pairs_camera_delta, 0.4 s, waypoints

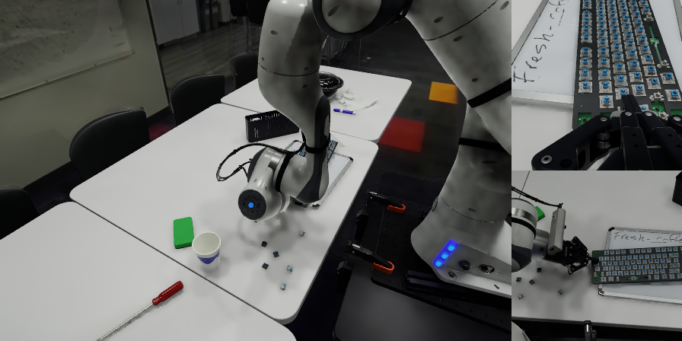R 112 73 954, 36 -2 93, 89 30 -34, 2. Camera 689, -2 -80 -60

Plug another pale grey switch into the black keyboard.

position x=+3 y=+0 z=+0 rotation rx=-0.5 ry=+0.2 rz=+0.3 grip=-1
